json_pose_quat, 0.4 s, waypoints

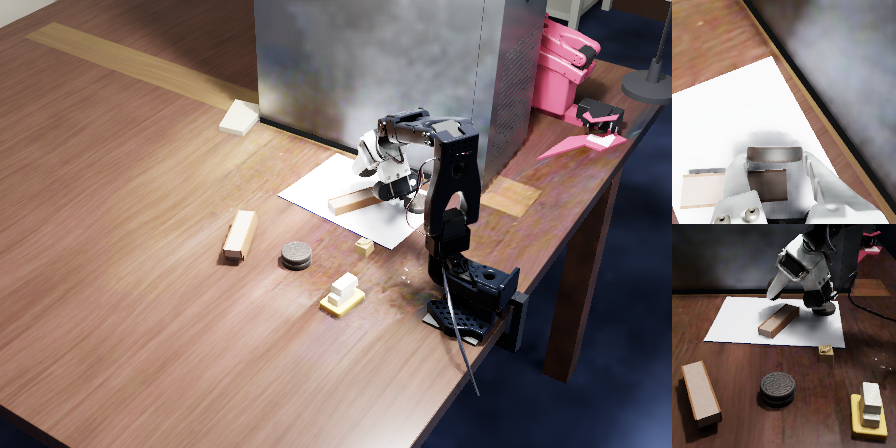R 228 -152 50, 42 -39 -82, -51 -85 15, 40. Camera -382 822 833, 45 -65 -62, -82 -57 0
{"arm": {"position": [0.228, -0.152, 0.050], "rotation": [0.147, 0.925, -0.233, 0.263], "gripper": 0.040}}

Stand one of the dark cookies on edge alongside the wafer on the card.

{"arm": {"position": [0.231, -0.149, 0.034], "rotation": [0.146, 0.932, -0.217, 0.250], "gripper": 0.029}}
